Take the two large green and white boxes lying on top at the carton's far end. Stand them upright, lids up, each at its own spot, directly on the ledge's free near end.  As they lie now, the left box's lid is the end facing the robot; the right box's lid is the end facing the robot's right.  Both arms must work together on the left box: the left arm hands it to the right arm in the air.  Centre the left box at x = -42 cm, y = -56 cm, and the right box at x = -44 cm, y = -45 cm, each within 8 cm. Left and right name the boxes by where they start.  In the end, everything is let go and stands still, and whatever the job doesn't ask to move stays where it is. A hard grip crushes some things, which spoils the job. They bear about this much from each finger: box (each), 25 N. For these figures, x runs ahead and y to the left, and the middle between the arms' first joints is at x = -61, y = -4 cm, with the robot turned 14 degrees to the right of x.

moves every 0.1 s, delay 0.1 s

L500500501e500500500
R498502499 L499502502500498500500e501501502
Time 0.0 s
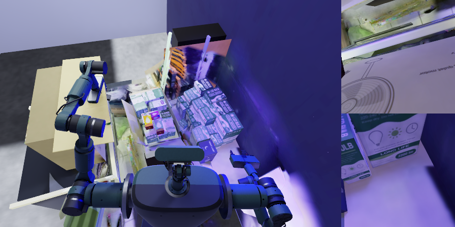C557 R618788364503563577600502494086e624769240 L415710399501600502498502400086e426629325

R498502499 L499503504501495501500e503502503
L500505507501492501500e504504505
L500506510501490501500e505506507
L500508511501488501500e506507509
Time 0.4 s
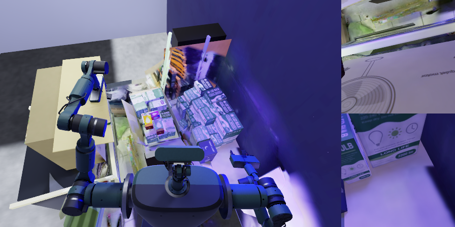C557 R618788364503563577600502494086e624769240 L416711401500600503507503400086e427630326

L501510513502486502500e507508509
L501511515502485502500e509509511
L501512516502484502500e510511512
L502514517503482502500e510512512
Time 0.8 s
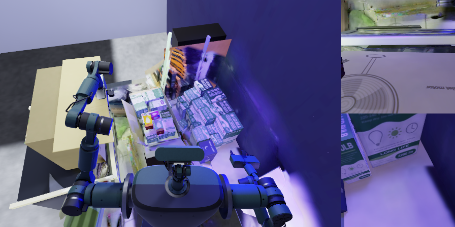C557 R619788364503563577600502494086e624769240 L417715407497600506529507404086e431633330

L503515518504481501500e511513512
L504516519504480501500e512515513
L505517520504479502500e512516514
L505518520504479501500e512517514
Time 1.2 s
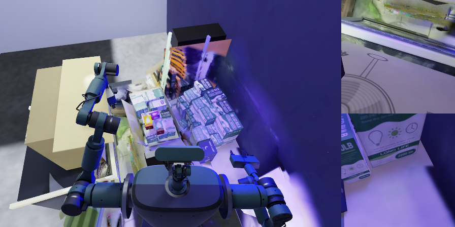C557 R619788364503563577600502494086e624769240 L419721415493599510556512418086e436639336

L507519520505479501500e513518513
L508521520505479501500e514519513
L509521520506480500500e514520512
L510521520506479499500e514520511
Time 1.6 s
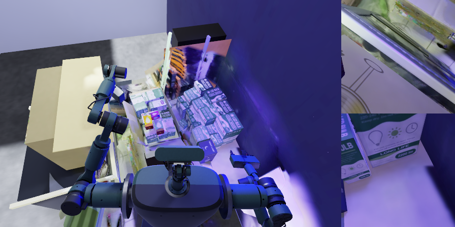C557 R619788364503563577600502494086e624769240 L422729424488598515579518442086e441647341

L512521519506479499500e513521511
L513523518506480499500e514521509
L515523517507481499500e514521508
L516522515507481498500e514520506
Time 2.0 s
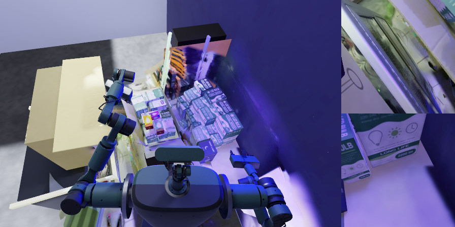C557 R619788364503563577600502494086e624769240 L428738432485597520594520472086e447655345

L517522514506482497500e513521506
L518522514506483497500e512521506
L518522512506484497500e512520504
L518521511506485496500e511519503
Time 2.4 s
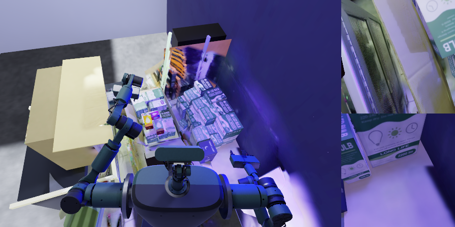C557 R619788364503563577600502494086e624769240 L436747438483595525599517501086e452664348

L519520509506485496500e511518502
L519519508505487496500e510517501
L518518507505489496500e509516501
L516517505504489496500e508514500
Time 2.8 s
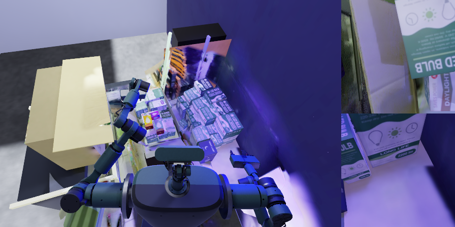C557 R619788364503563577600502494086e624769240 L444755442484594529597509523086e457672349

L515515504503490497500e507513500
L513513503503492497500e506511500
L511511502503494497500e506509499
L509508502502495498500e504507499
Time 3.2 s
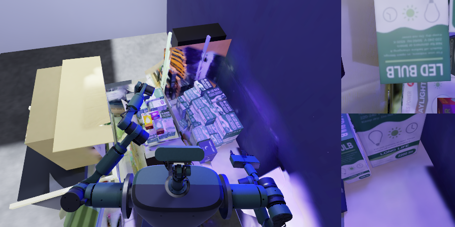C557 R619788364503563577600502494086e624769240 L451760443485594532593503536086e459676349

L506505502501496499500e502505500
L502503501e501503500
L500501500e501500499
hold
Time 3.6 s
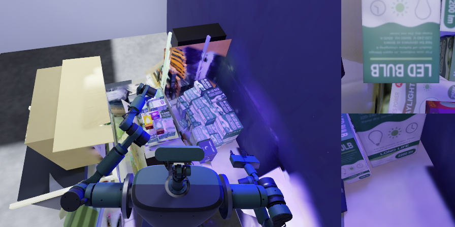C557 R619788364503563577600502494086e624769240 L454763444485593533591500541086e460679349

L498499501
L498500501
L498500501
hold
L499506500501500497500e499497500
L497518499502499491500e496493501
L494525498503498488500e493492502
L494519498503498491500e494493502
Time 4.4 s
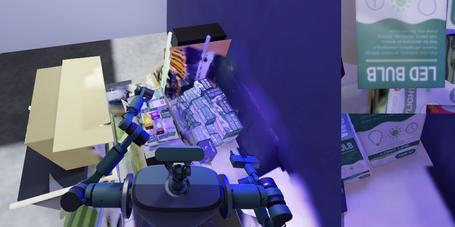C557 R619788364503563577600502494086e624769240 L453768444492594534591492542086e460678349

L497507499502499496500e498497501
hold
hold
hold
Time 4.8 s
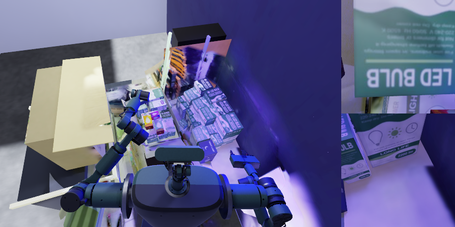C557 R619788364503563577600502494086e624769240 L452772443498593536589486543086e459676349

hold
L500503503
L499506506499500501500
L502505506
L506504504
